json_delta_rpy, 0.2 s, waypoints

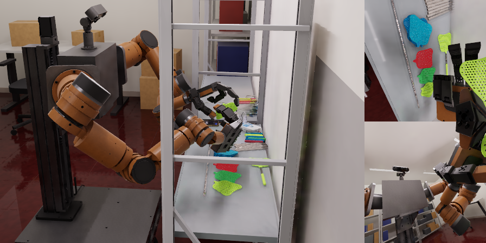R 490 -35 251, -59 61 53, 4 -64 77, 112, tips -95 -58 161, -150 -178 146, -125 -198 142, -37 -90 43, -19 -109 35. L 507 -3 256, 46 -52 -72, 85 50 18, 83, tips -91 63 157, -134 161 149, -105 176 148, -37 90 43, -18 109 34. Camera 508 -1777 851, -9 93 -34, 100 10 0

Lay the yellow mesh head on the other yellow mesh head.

{"right": {"position": {"x": -0.2, "y": 0.9, "z": -0.4}, "rotation": {"roll": -0.6, "pitch": -1.6, "yaw": -1.5}, "grip": 0.74, "thumb": {"thumb_x": 0.1, "thumb_y": 0.0, "thumb_z": 0.0}, "index": {"index_x": 0.0, "index_y": 0.0, "index_z": 0.1}, "middle": {"middle_x": -0.2, "middle_y": -0.2, "middle_z": -0.1}, "ring": {"ring_x": -0.4, "ring_y": -0.5, "ring_z": -0.3}, "little": {"little_x": -0.1, "little_y": -0.3, "little_z": 0.3}}, "left": {"position": {"x": 0.1, "y": -0.1, "z": 0.2}, "rotation": {"roll": 0.0, "pitch": 0.1, "yaw": 0.0}, "grip": 0.54, "index": {"index_x": 0.5, "index_y": -0.6, "index_z": 0.0}, "middle": {"middle_x": 0.0, "middle_y": 0.1, "middle_z": 0.3}, "ring": {"ring_x": 0.0, "ring_y": 0.1, "ring_z": 0.4}, "little": {"little_x": -0.1, "little_y": 0.1, "little_z": -0.2}}}
